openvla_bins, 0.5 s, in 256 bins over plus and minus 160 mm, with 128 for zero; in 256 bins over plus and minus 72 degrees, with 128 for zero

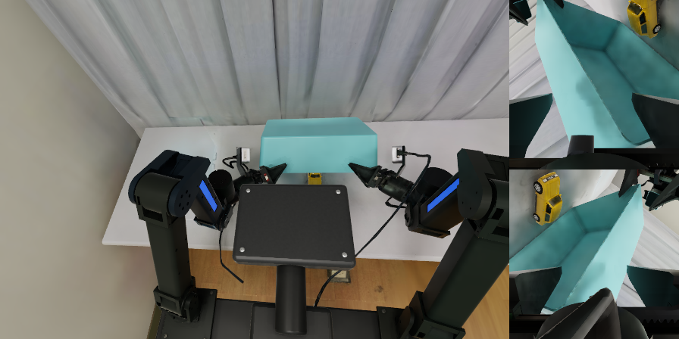R 283 -6 694, -71 -47 52, -56 -6 -82, 84. L 66 -4 728, 84 -46 28, -29 6 96, 84. Camera 778, -13 -51 -85

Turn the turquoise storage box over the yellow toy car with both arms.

137 175 155 154 142 92 254 127 175 156 163 114 155 255
